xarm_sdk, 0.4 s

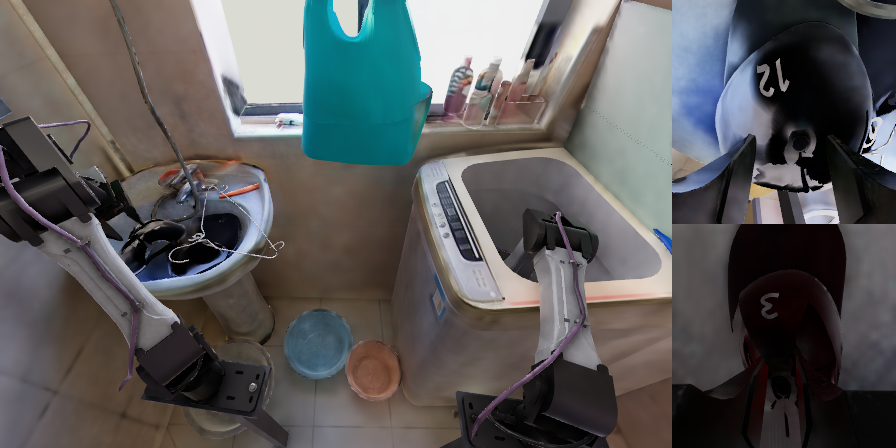R 405 -383 141, 41 -10 -91, -8 -99 7, 23. L 293 595 537, 32 1 -95, 65 -72 22, 57. Camera -107 5 1034, 68 11 -73, 13 -99 -3
right.set_servo_cartesian([405.0, -383.0, 141.5, 175.7, -24.5, -2.7])
right.set_gripper_position(226)
left.set_servo_cartesian([292.8, 594.8, 537.1, 167.2, -13.7, 45.2])
left.set_gripper_position(557)

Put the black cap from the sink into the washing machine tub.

right.set_servo_cartesian([404.2, -382.8, 141.2, 175.7, -24.4, -2.8])
right.set_gripper_position(0)
left.set_servo_cartesian([298.8, 592.2, 517.7, 166.7, -13.4, 43.8])
left.set_gripper_position(559)
